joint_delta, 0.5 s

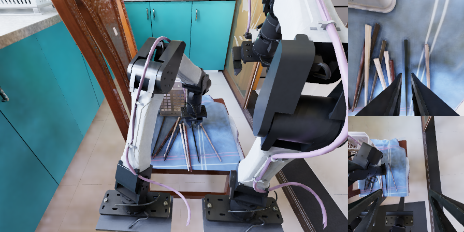R joints -12 74 92 -79 -6 -11, 279 -191 323, 49 0 -87, 1 -100 1, 90. L joints -27 119 79 -45 -4 -34, 359 -21 33, 12 1 -99, 12 -99 0, 17. Camera -240 1 556, 78 8 -62, 7 -100 -4

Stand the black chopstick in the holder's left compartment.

L499518471543499497499
